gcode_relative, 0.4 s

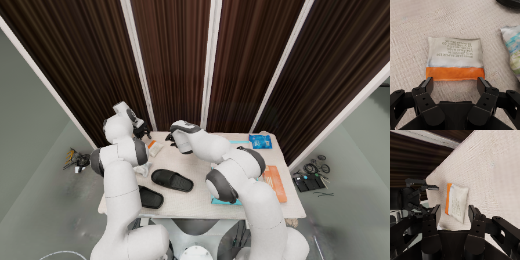R 617 231 118, 30 69 -66, -19 -63 -75, 46. L 654 411 50, -20 -42 -88, -91 42 0, 72. Camera -61 52 1060, 65 1 -76, 6 -100 3

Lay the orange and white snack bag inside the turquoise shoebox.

T1 G91 G1 X-16.3 Y50.6 Z-43.5 A3.3 B2.1 C-3.3 S46.3
T2 G91 G1 X0.0 Y0.0 Z0.0 A0.0 B0.0 C0.0 S72.6
